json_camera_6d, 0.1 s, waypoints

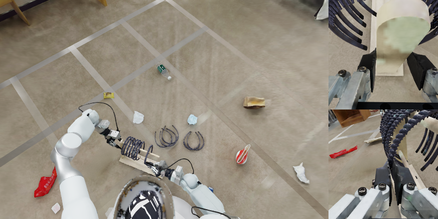R -117 332 1294, -89 -29 35, 45 -59 67, 5. L -277 244 1380, 53 66 53, -36 74 -56, 38. Camera 1510, 2 -45 -89
{"right": {"position": [-0.117, 0.332, 1.294], "rotation": [-0.011, -0.757, -0.653, 0.452, -0.587, 0.672], "gripper": 0.005}, "left": {"position": [-0.277, 0.244, 1.380], "rotation": [0.764, -0.109, -0.636, -0.363, 0.742, -0.563], "gripper": 0.038}}

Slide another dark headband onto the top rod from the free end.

{"right": {"position": [-0.137, 0.326, 1.301], "rotation": [-0.017, -0.760, -0.650, 0.455, -0.585, 0.672], "gripper": 0.000}, "left": {"position": [-0.276, 0.244, 1.381], "rotation": [0.765, -0.114, -0.634, -0.363, 0.737, -0.570], "gripper": 0.000}}
